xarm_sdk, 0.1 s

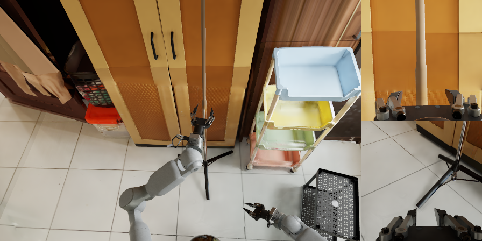R 400 -210 337, 45 65 -62, 82 -57 0, 28. L 743 17 827, 98 -18 0, -18 -98 0, 69. Camera -6 -2 1839, 55 11 -83, 7 -99 -9
right.set_servo_cartesian([400.4, -210.1, 337.2, 179.8, -52.0, 55.2])
right.set_gripper_position(247)
left.set_servo_cartesian([743.3, 17.2, 827.1, 144.4, -89.9, 25.4])
left.set_gripper_position(607)

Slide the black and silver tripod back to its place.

right.set_servo_cartesian([400.7, -210.0, 337.4, 179.7, -52.0, 55.2])
right.set_gripper_position(252)
left.set_servo_cartesian([761.5, 13.8, 825.0, 163.9, -89.7, 6.0])
left.set_gripper_position(612)
